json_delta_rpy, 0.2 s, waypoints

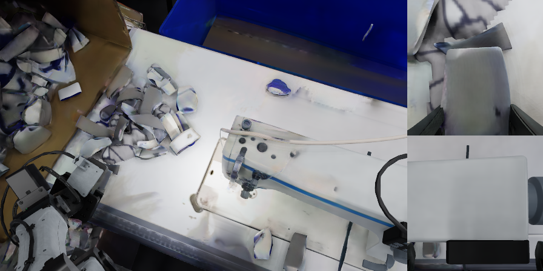R 273 -275 309, 47 0 -89, 1 -100 0, 98. L 174 366 20, 58 6 -82, -13 -98 -17, 52. Camera 46 27 812, 40 15 -90, 36 -93 0

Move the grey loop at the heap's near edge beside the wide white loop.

{"right": {"position": {"x": -0.1, "y": 0.0, "z": 0.2}}, "left": {"position": {"x": -0.7, "y": 0.5, "z": 0.4}, "rotation": {"roll": 0.1, "pitch": -0.1, "yaw": 0.2}, "grip": 0.45}}
